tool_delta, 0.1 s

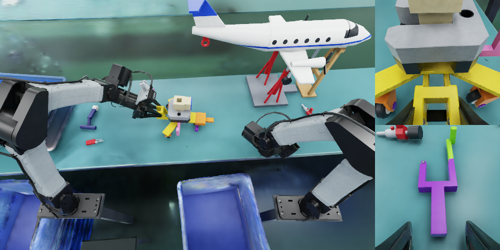R 396 693 326, 75 51 42, 48 1 -88, 48. L -114 624 416, 86 50 -8, -9 0 -100, 32. Camera 714, -1 87 49, 100 1 0

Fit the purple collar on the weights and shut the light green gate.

R502499508501501499501 L500500500500500500488
